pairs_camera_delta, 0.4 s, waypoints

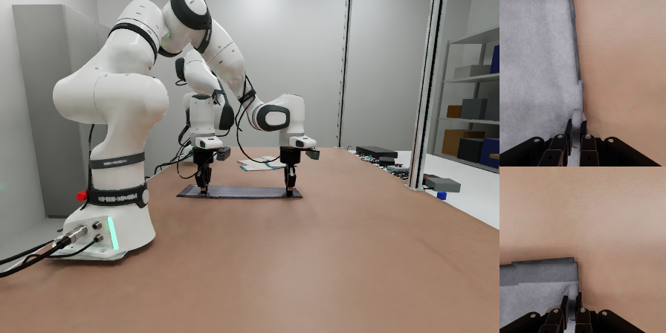R 147 97 1049, 0 98 21, 0 21 -98, 12. L -170 98 1053, -1 98 21, -13 21 -97, 12. Camera 340, 0 -98 -21

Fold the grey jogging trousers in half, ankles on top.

R: position x=-1 y=+1 z=-1 rotation rx=-0.1 ry=+0.0 rz=+0.1 grip=-9 | L: position x=+0 y=-1 z=+2 rotation rx=+0.2 ry=+0.1 rz=-0.1 grip=-9
